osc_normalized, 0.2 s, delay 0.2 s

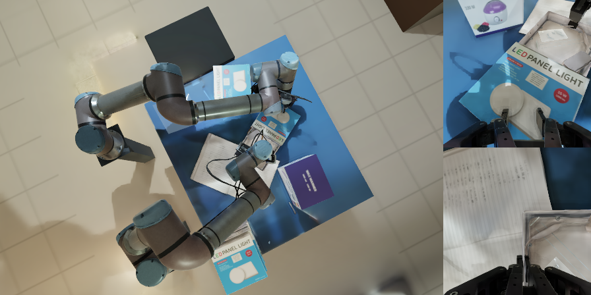R 582 -85 33, -12 -7 -99, 86 49 -14, 5. L 825 78 49, -19 -43 -88, -91 42 -1, 45. Camera 434 -78 1420, 4 8 -100, 89 -45 0

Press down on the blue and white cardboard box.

[0.011, 0.005, 0.001, 0.003, -0.002, 0.000, 1.00, 0.000, 0.000, 0.000, 0.000, 0.000, 0.000, -0.02]
